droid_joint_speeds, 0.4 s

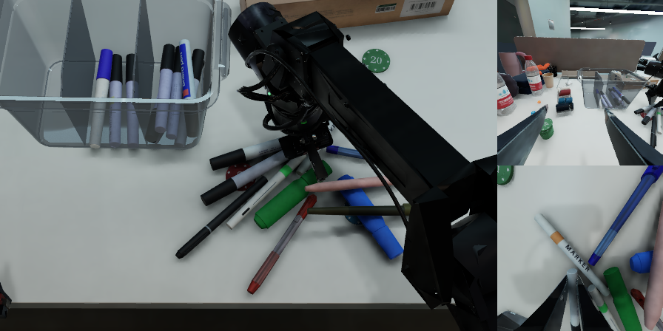R joints 32 141 125 -67 12 102, 451 -70 15, 17 -12 -98, -94 -32 -12, 15. L joints -1 2 1 2 0 0, 250 300 178, 100 -1 -1, -1 -100 0, 88. Camera 0 1 847, 44 -1 -90, 2 -100 2

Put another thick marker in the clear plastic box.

[0.03, -0.04, 0.28, -0.29, 0.05, -0.06, 1.00, 0.00, 0.00, 0.00, 0.00, 0.00, 0.00, 0.00]
